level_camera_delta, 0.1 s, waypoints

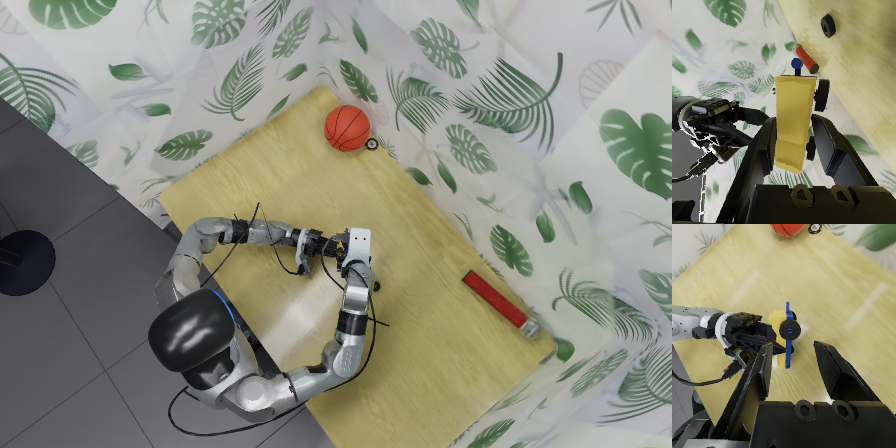R 33 1216 298, -11 79 61, 98 17 -4, 43. L 12 1272 310, 95 -4 -29, 20 80 56, 34. Camera 1370, 0 96 29, 100 0 0

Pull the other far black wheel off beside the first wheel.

R497493503502500501499 L500500501500500500466
